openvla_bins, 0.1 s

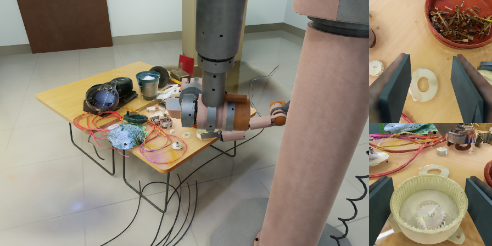R 81 35 1121, -95 16 25, 13 -53 84, 52. L 17 -11 1115, 6 34 94, 100 3 -7, 30. Camera 653, 0 -85 -53

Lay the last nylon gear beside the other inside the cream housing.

128 128 128 128 128 128 153 115 127 130 128 119 124 101
